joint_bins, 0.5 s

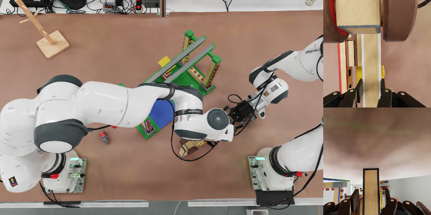R joints 8 20 0 -156 64 110 6, 177 -291 52, -51 77 -37, -84 -54 3, 49. L joints -64 38 -22 -92 21 131 -37, 107 -178 113, 3 -7 -100, -84 -54 1, 31. Camera -87 15 1036, 35 1 -94, -1 -100 -1

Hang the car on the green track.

128 128 128 128 128 128 128 145 128 128 128 128 128 128 128 0
